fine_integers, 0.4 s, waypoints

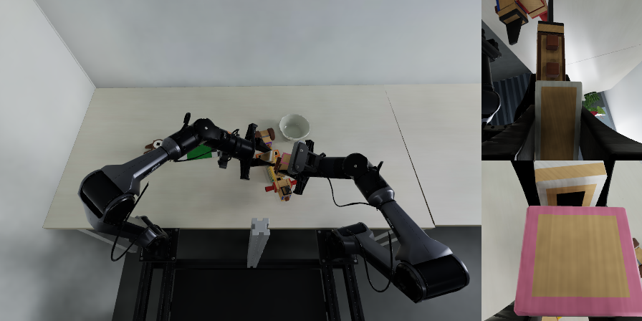R 198 -111 231, 35 67 -66, 94 -28 22, 31. L 203 -55 272, 3 -82 -58, 96 -14 25, 31. Camera -170 16 934, 48 1 -88, 2 -100 0
19760,-11117,23134,-20059,-16593,-10881,3134,20272,-5521,27217,18122,13720,-6782,3085

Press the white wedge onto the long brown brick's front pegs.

19908,-11189,23115,-20143,-16612,-10975,0,20097,-5620,26891,18134,13821,-6927,0
